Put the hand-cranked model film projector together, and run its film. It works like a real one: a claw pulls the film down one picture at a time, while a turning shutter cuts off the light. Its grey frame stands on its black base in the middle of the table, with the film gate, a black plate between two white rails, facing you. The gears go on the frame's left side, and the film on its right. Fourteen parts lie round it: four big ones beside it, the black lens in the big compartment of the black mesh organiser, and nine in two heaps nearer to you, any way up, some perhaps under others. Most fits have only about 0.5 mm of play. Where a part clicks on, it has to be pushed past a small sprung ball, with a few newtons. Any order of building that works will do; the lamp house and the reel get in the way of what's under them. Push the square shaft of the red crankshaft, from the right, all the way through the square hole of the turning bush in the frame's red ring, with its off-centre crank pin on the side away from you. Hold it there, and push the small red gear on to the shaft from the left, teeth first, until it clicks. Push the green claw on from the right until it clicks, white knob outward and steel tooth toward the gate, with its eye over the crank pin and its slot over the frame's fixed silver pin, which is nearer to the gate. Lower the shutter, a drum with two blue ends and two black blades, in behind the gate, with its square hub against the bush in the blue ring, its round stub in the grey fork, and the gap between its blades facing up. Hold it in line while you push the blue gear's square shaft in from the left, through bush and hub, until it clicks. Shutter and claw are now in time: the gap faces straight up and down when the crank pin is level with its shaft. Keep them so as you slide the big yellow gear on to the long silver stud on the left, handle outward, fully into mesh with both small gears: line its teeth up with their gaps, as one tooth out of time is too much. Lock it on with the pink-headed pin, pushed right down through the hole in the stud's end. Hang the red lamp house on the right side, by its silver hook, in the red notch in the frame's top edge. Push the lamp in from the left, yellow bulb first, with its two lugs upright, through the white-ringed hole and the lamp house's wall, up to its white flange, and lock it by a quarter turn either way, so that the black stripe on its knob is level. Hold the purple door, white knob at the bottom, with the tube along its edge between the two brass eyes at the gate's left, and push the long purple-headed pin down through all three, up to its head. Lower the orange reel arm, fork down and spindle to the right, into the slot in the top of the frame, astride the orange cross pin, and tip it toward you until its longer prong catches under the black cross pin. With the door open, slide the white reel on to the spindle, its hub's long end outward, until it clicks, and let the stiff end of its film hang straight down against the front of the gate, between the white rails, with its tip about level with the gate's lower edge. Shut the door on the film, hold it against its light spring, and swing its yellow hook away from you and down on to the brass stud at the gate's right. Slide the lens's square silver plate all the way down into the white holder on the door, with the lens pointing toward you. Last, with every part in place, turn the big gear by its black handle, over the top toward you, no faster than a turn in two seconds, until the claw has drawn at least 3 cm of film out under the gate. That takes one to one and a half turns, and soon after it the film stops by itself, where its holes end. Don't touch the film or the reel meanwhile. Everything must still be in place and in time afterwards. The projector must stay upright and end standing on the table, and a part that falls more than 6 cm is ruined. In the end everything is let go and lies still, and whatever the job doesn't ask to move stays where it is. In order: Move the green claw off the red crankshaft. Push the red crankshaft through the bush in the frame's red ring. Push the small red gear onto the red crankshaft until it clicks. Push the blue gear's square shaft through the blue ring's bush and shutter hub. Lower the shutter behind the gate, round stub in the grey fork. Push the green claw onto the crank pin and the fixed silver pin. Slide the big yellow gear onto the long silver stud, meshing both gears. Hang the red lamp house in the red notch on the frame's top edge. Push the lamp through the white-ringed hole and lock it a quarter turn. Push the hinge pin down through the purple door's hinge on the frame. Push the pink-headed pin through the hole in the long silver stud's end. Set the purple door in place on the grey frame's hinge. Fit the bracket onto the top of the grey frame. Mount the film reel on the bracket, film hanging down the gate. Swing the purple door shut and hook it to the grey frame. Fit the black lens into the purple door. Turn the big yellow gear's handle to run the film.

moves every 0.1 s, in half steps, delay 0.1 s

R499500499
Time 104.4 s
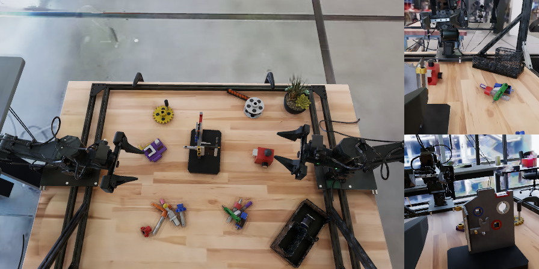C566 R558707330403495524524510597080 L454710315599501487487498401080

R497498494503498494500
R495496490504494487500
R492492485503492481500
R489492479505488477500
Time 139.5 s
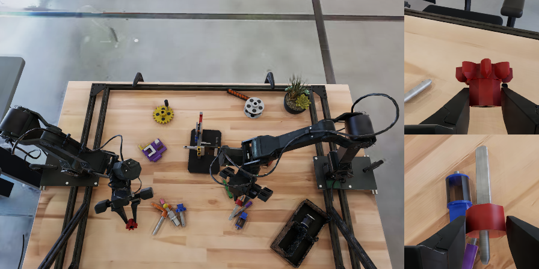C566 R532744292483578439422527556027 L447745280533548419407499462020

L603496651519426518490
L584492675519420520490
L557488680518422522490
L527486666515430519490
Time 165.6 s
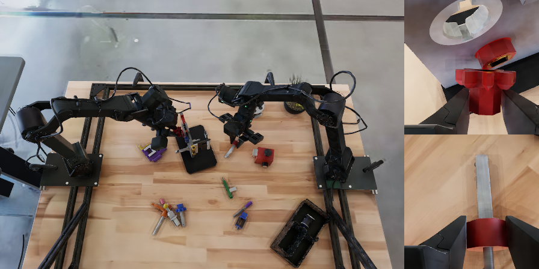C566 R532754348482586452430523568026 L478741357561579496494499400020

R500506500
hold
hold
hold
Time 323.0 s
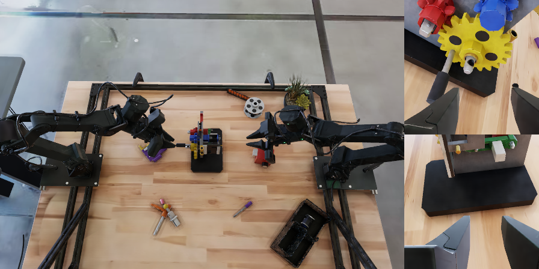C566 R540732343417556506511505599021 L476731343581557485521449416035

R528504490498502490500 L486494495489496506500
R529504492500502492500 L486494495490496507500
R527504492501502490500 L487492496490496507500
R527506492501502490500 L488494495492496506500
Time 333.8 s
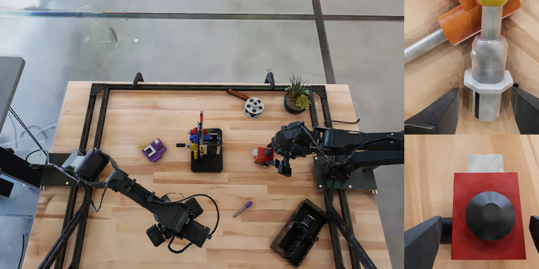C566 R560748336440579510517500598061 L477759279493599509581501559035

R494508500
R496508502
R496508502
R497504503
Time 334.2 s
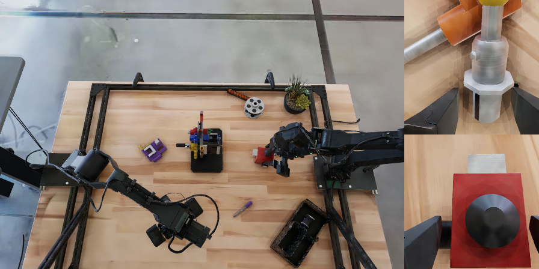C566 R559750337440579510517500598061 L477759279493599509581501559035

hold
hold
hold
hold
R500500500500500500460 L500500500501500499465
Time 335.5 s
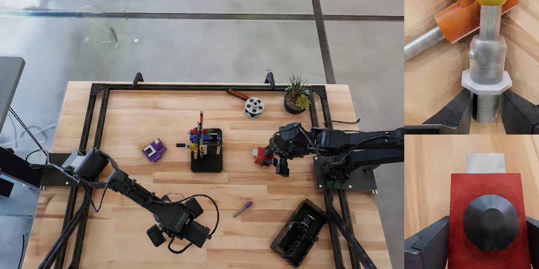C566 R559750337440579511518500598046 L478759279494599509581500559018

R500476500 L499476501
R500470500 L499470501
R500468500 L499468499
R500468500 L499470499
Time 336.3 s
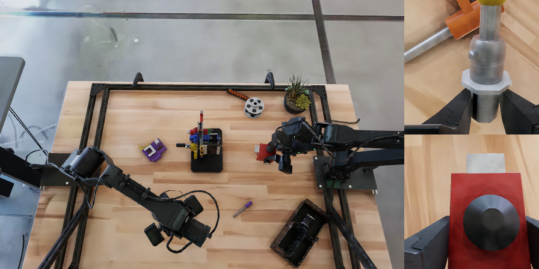C566 R559740337440579510518500598046 L478749279494599509581500559018

R500486500 L500488500
hold
hold
hold
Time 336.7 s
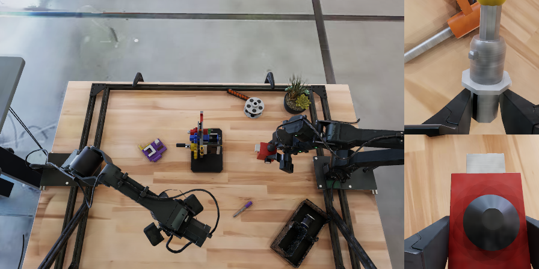C566 R559737337440579510518500598046 L478747279494599509581500559018

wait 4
R496496502
R485482508500496500490
R469462513500494500490
R455446519501492499490
R446438523501488499490
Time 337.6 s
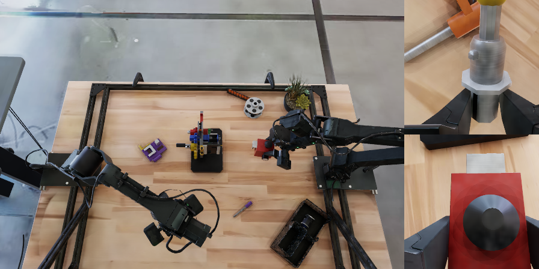C566 R553731339440579509515500599046 L478747279494599509581500559018

R438436532501488499490
R434438537500486500490
R434442540500488500490
R439450542500490500490
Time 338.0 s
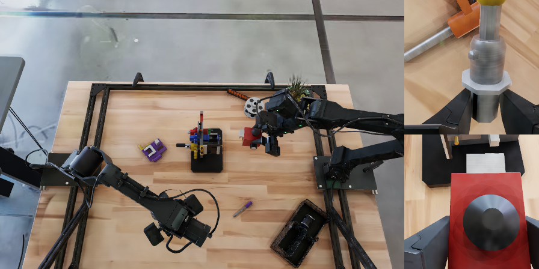C566 R542720345440580505508500600046 L478746279494599509581500559018

R448460536501490501490
R459470530501492501490
R475484518
R490494507
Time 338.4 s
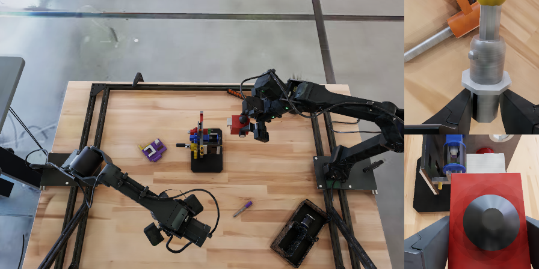C566 R532713352439579502502500600046 L478746279494599509581500559018

hold
hold
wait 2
R487498505
R457492517
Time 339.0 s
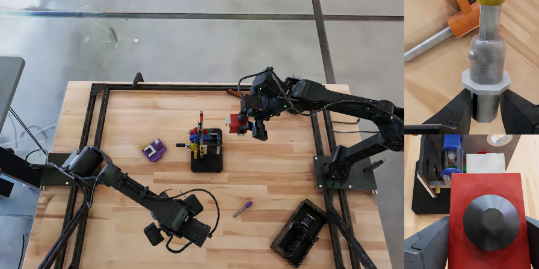C566 R531713353440580501502500600046 L478746279494599509581500559018

R423490530
R404492537
R407500534
R436504522
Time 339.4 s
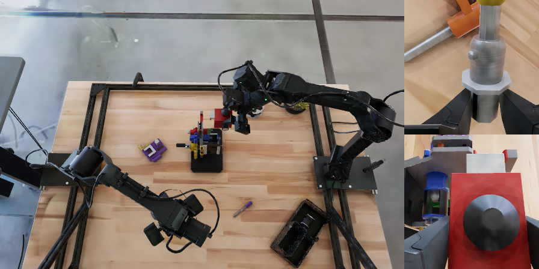C566 R514712359440580501501500600046 L478746279494599509581500559018

R472504510
R493500502
hold
hold
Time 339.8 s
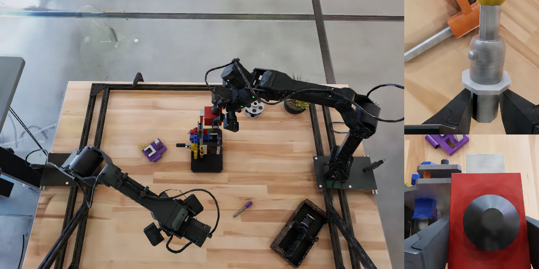C566 R510713360440580501501500600046 L478746279494599509581500559018

hold
L500500500500540503490
L500498500499580504490
L500500500497602506490
L497502500499602507490
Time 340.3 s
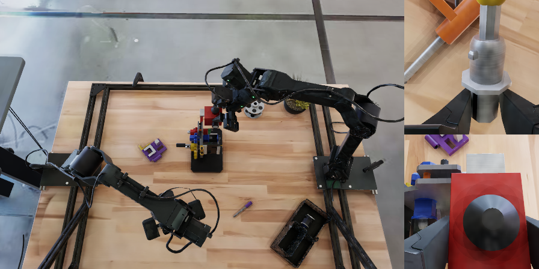C566 R510713360440580501501500600046 L478746279494599509596503528018

L499500499499600507490
L499500501499600507490
L500500500499600507490
L500502500499600507490
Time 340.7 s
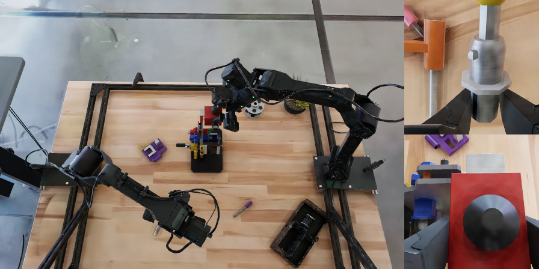C566 R510713360440580501501500600046 L478746279494599509591509460018

L504504520496566507490
L504510539493530510490
L504516561488514513490
L501518566482520513490
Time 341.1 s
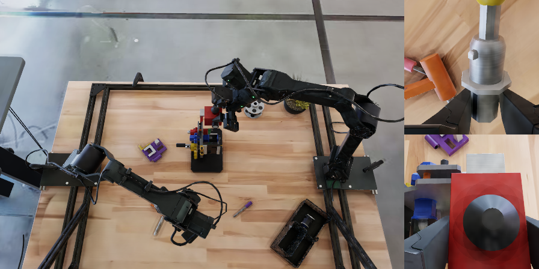C566 R510713360440580501501500600046 L478748285489599505567511427018

L501514552485518511490
L499512548485514508490
L498510547483514506490
L495510547483512506490
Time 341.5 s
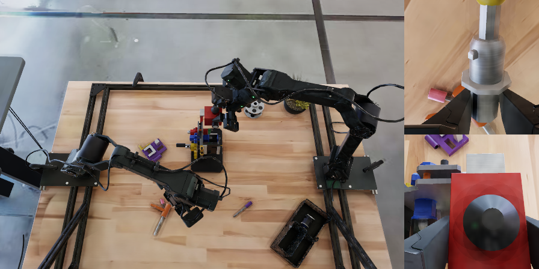C566 R510713360440580501501500600046 L478750294483598495560506420018

L498506531489510503490
L498512517493506502490
L499518513496504502490
L498520511496504502490
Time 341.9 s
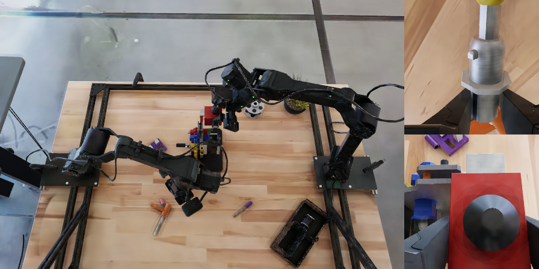C566 R510713360440580501501500600046 L478753300480597487554500416018

L499514510
L499512504
L500512500
L499512501
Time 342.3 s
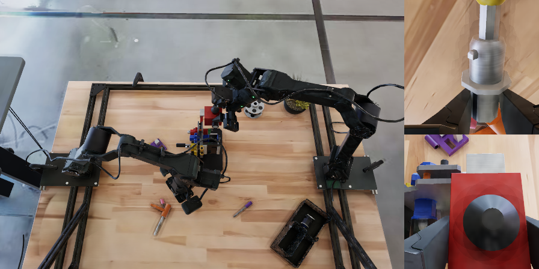C566 R510713360440580501501500600046 L478755302480597486553499415018

L499512501
L499510501
L499512501
L499508501
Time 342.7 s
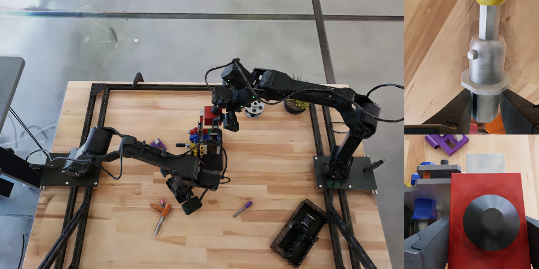C566 R510713360440580501501500600046 L478757302480597486553499415018

L499504501
hold
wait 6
R497506500 L500500500500500500517
R496516502 L501500499500500500517
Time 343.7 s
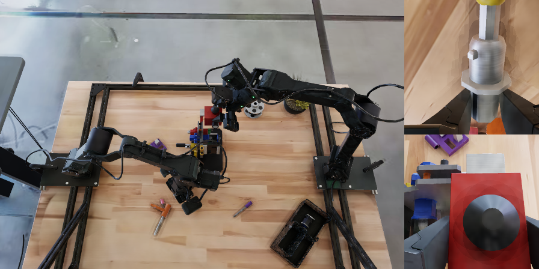C566 R510713360440580501501500600046 L478757302480597486554499416019

R494520497500498500490 L500500500500500500515
R493522499
R496518499 L501490501
R500518500 L504476504
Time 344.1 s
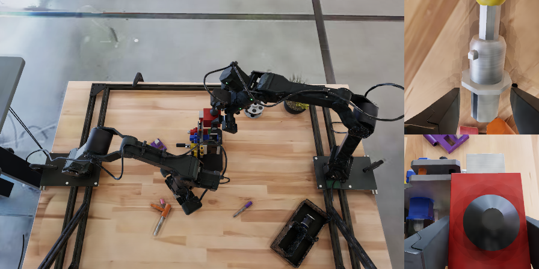C566 R509717360440580501501500600046 L478757302480597486553499416033

R500508500 L504482501
R500506500 L503480503
R499508499 L502476504504502498500
R499512499 L506472503504502496500
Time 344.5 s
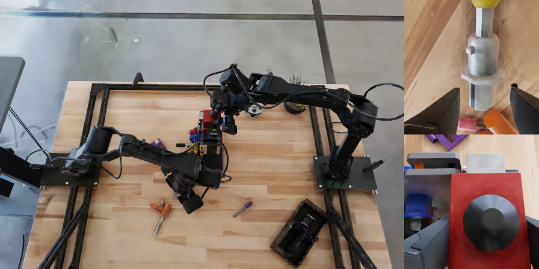C566 R509719360440580501501500600046 L479753302480597486553499415033

R499514501 L499480499514504488500
R500516500 L496486496523504481500
R499518499 L493490496529504478500
R499518499 L494488495527504476500
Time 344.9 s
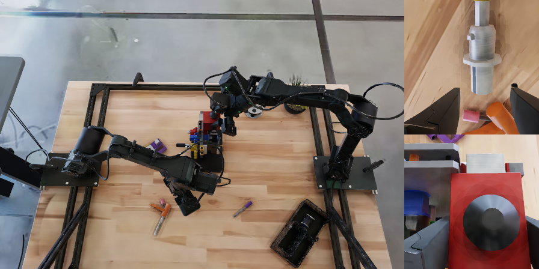C566 R509722360440580501501500600046 L478750302490599501550506414033

R500512500 L494486495524504474500
R500504500 L497488494524504471500
L498490493523502469500
L498494493523500469500
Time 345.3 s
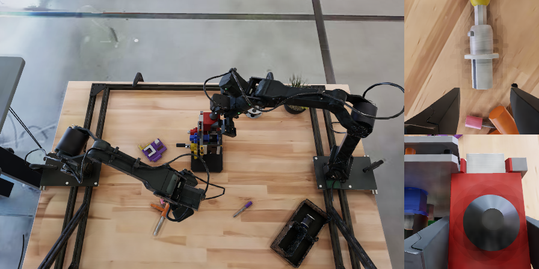C566 R509723360439580501501500600046 L478747301507599516548510413033

L494500492518500468500
L494504492517500467500
L494506495513500471500
L496504496509498476500
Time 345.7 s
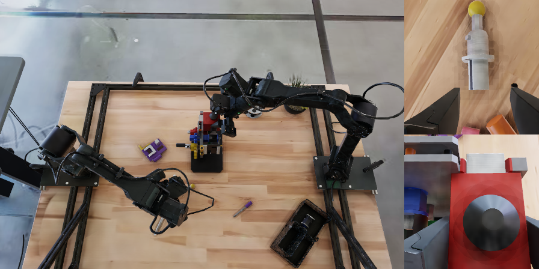C566 R509723360439580501501500600046 L477748300529592528549511414033

L496504496508498480500
L497504497505500486500
L496502499505500486500
L493502499504498484500
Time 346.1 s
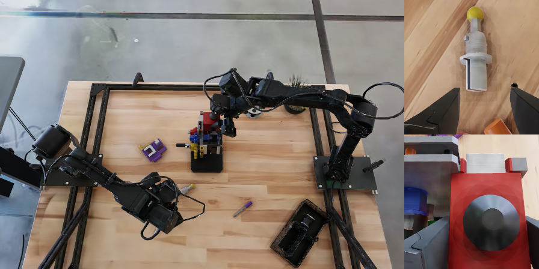C566 R509723360439580501501500600046 L476749299540586533551509414033

L491502498505498483500
L493502499505498483500
L493502499502500489500
L493500499502500489500
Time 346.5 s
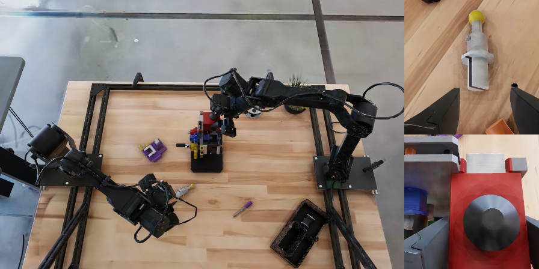C566 R509723360439580501501500600046 L475749299550579536552506415033

L493498499501498487500
L492500500502498486500
L492500500502498486500
L492500500502498486500
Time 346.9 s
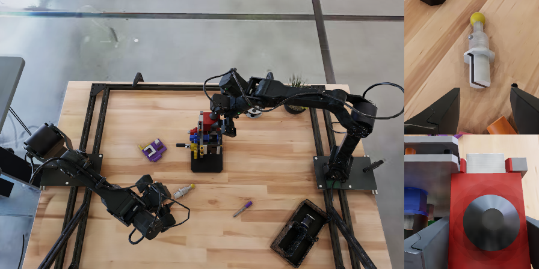C566 R509723360439580501501500600046 L473749299557573537553503415033

L494500500501500490500
hold
hold
hold
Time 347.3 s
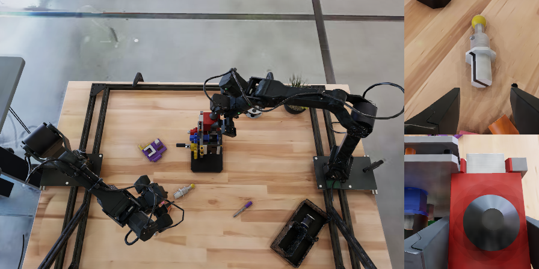C566 R509723360439580501501500600046 L473749299560571537553500415033

hold
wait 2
R500500500499500501514 L507508504
R499500499499500501510 L513516509501498499500
R500502500500500500509 L515518511
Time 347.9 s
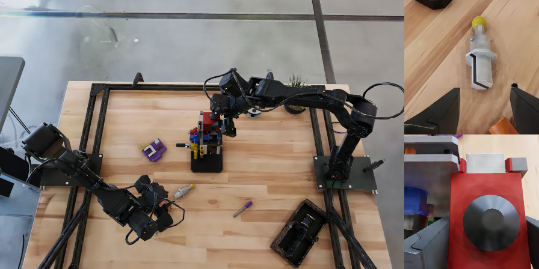C566 R509723360439580500501500600051 L474750299560570538553500415033

L514518508
L514516508
L512514508
L510512507
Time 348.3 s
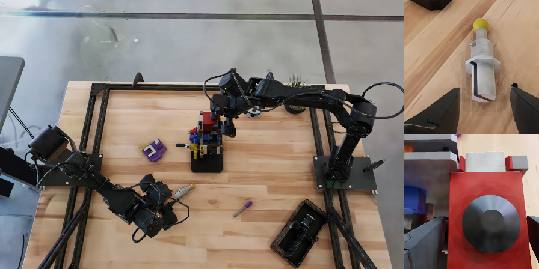C566 R509724360440580500501500600055 L476753301560570538554500416033

L507510504
R501494499 L506508503
R503488500 L506508503
R504486501 L506508503
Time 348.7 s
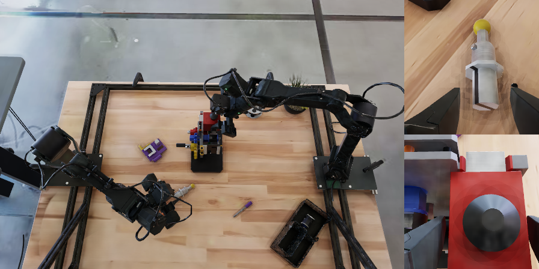C566 R509723360440580500501500600055 L478755302560570538554500416033

R506486500 L506506503
R503488500 L504506504
R501490499 L506504503
R501492499 L501504501
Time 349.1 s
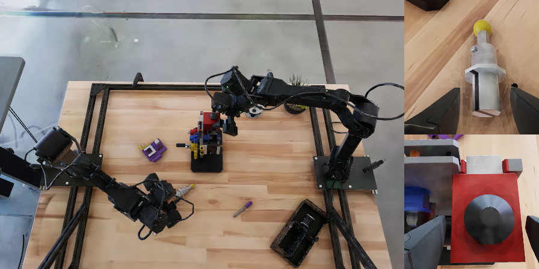C566 R510721360440580500501500600055 L479756303560570538554500416033

R503490500
R503490500
R503490500
R503490500
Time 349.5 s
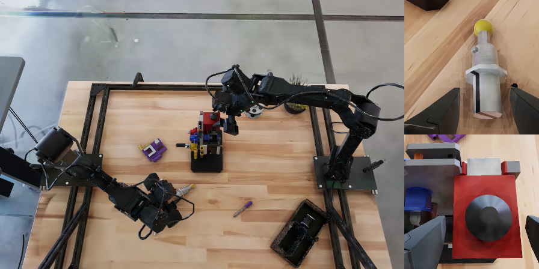C566 R511719360440580500501500600055 L479756303560570538554500416033

R501490499
R501488501
R503490500
R503490500
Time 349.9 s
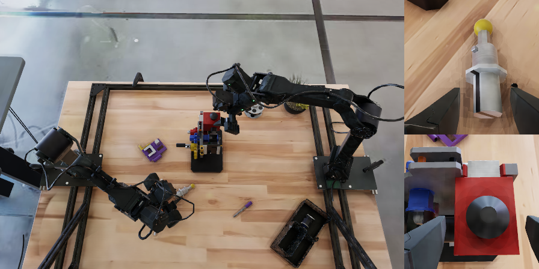C566 R511718360440580500501500600055 L479756303560570538554500416033

R501494499
R500496500
hold
hold
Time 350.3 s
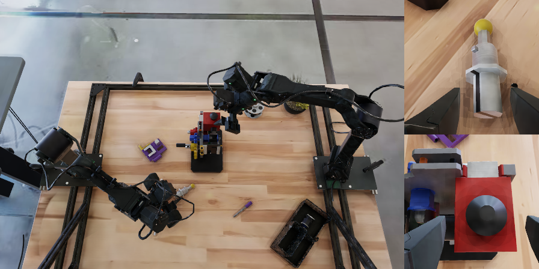C566 R512717360440580500501500600055 L479756303560570538554500416033

hold
R511498497
R543494485
R580498473
R596504463
R590512464
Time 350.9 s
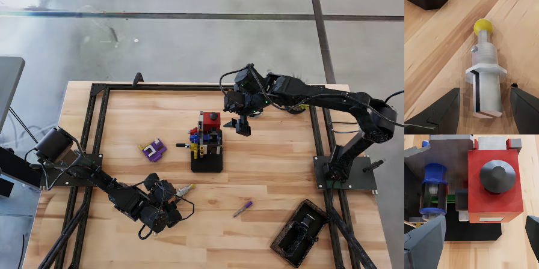C566 R525715356439579501501500600055 L479756303560570538554500416033

R564514475
R528508490
R507502495
hold
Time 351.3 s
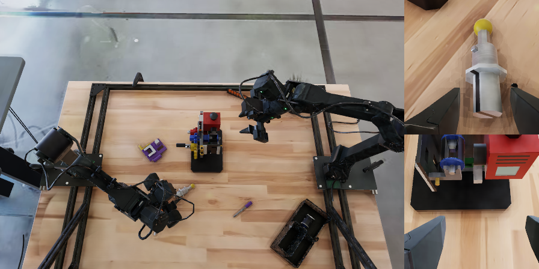C566 R533717352439579500501500600055 L479756303560570538554500416033

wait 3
R497504494
R492518479499492501500
R487534458500484503500
R483548436500478506500
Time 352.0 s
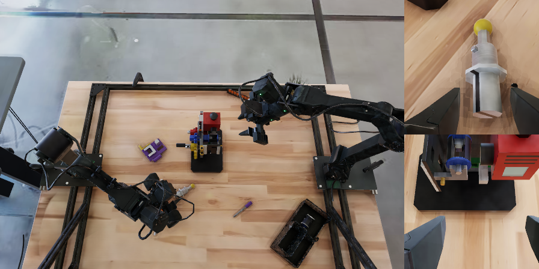C566 R531720348438579497496501600055 L479756303560570538554500416033

R485558416500472508500
R494566400499468510500
R505572391498466511500
R519572385498464511500
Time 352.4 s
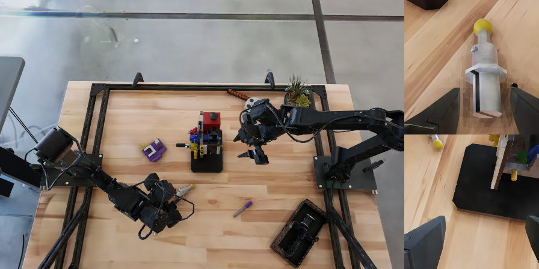C566 R530732329435574483475500597055 L479756303560570538554500416033

R533570384498462511500
R544564391498464511500
R553556402499466510500
R556548416498470509500
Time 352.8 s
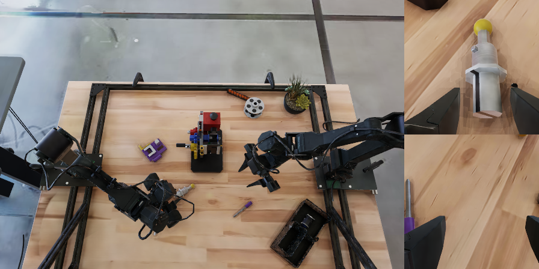C566 R539745308436569466452499588055 L479756303560570538554500416033

R552538434496474507500
R542528454497480506500
R527516473499488504500
R512506490
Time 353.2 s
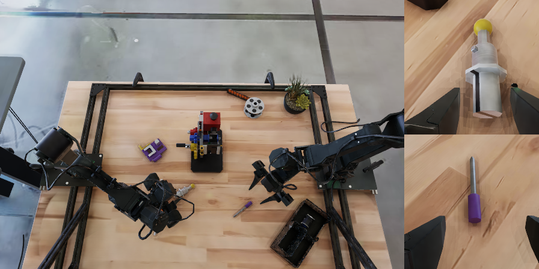C566 R548750297439566456440498580055 L479756303560570538554500416033

hold
hold
hold
hold
R491508495501500501472 L500500500501498499466
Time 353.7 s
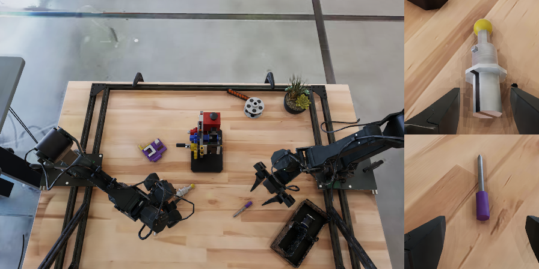C566 R548751297439565455440498580055 L479756303560570538554500416033

R485516489503500503472 L500502500501500499466
R482518487503500503482 L500500500500500500478
R483518489503500503500 L500500500500500500483
R481518488 L500500500500500500483
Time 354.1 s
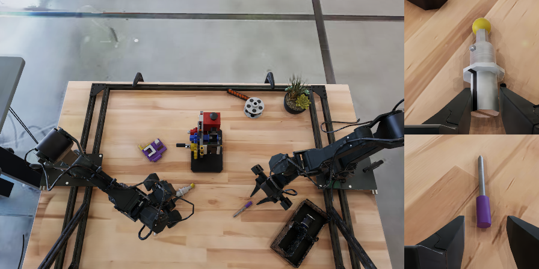C566 R545754295438565456439495579029 L479756303560570538554500416018

R480518487503498503500 L500500500500500500483
R487512491
R488510492 L500490500
R488514492 L500480500
